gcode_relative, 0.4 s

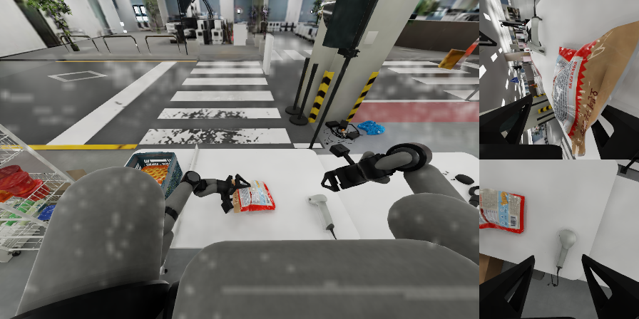R 401 -287 222, 39 13 -91, 31 -95 -1, 79. L 454 39 86, 12 -88 -47, -7 46 -88, 88. Base. Camera 65 60 674, 71 -1 -71, -1 -100 0

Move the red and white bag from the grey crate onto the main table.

T1 G91 G1 X0.0 Y0.0 Z0.0 A0.0 B0.0 C0.0 S79.6
T2 G91 G1 X-4.8 Y29.6 Z-22.3 A7.1 B1.2 C0.2 S89.7
